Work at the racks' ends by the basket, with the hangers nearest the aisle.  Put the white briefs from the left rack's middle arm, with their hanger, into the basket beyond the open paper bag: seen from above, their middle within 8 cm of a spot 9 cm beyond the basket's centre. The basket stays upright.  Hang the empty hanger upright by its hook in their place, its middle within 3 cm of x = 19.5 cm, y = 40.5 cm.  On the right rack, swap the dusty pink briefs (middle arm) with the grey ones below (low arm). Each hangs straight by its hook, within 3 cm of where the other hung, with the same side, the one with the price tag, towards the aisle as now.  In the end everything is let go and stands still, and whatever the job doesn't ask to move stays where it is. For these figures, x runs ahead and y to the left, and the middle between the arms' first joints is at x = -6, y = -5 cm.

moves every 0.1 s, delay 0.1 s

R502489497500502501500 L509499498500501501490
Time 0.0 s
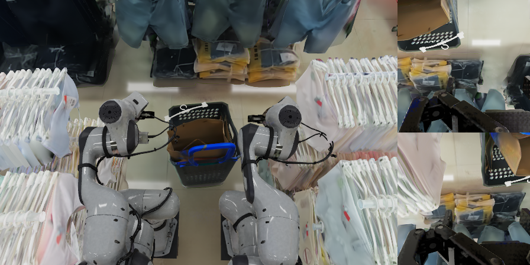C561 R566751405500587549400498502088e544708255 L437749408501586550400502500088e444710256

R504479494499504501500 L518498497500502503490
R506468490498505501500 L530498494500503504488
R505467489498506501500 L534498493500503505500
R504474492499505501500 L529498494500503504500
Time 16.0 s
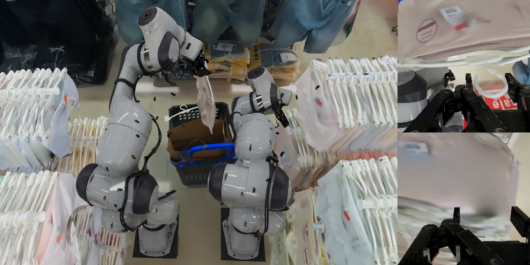C561 R594777417549587492473524593069e533682312 L508707435549585521485484598047e447681308

R501526504 L491496496
R501521500501502499500 L493497497499498502490
R499525497501504499500 L493496497499497502490
R499538496500504499500 L491493495499497502490
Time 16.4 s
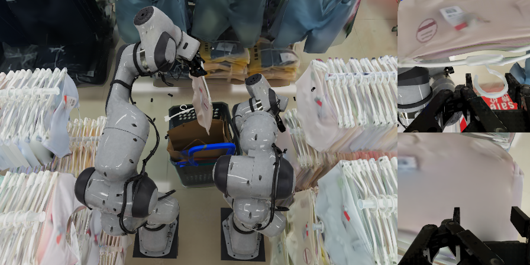C561 R594791417550586490478524595069e537681319 L504704433547586522482485597047e446681306

R501526500 L494496496
R501521498501502499500 L495497496499498501490
R499524493502504498500 L494496496499497501490
R498537489502504499500 L492494493499496502490
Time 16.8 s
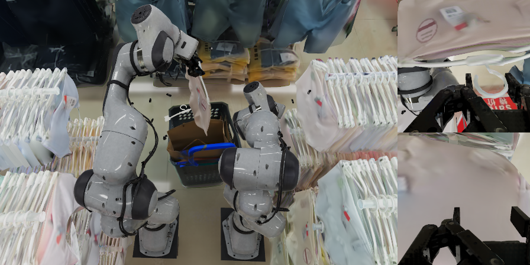C561 R594802414551585488483523596069e541681324 L502702430545586522480486597047e446681304

R500525496 L494496495499497501490
R503520494502502500500 L496497496499498501490
R502523489502504499500 L496497497499497501490
R501534483502504499500 L494494494499496502490
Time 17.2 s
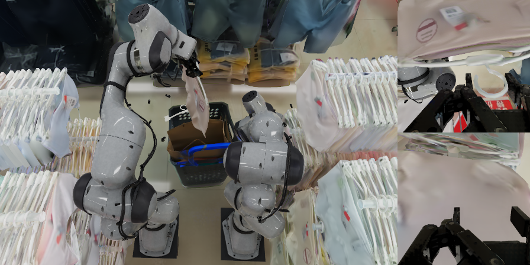C561 R595813410550586488487521597069e545681328 L500700428544587523477487596047e446682302

R502523491 L496496495499497502490
R503518490502502500500 L496497495
R502521485503504501500 L496497496499497501490
R501529479503504501500 L494495494499496501490
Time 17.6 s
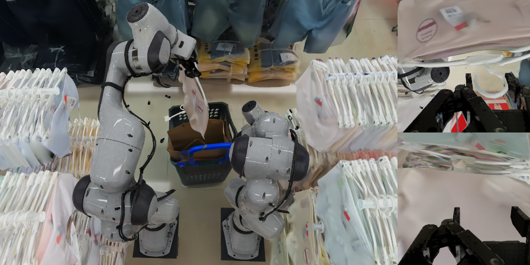C561 R595821405550586488491519598069e549681331 L499698426542588523474487596047e446682301

R502520488 L496496495499497501490
R501513492502502500500 L497498497
R500511491 L498499499500498501490
R500513488501502501500 L497498498
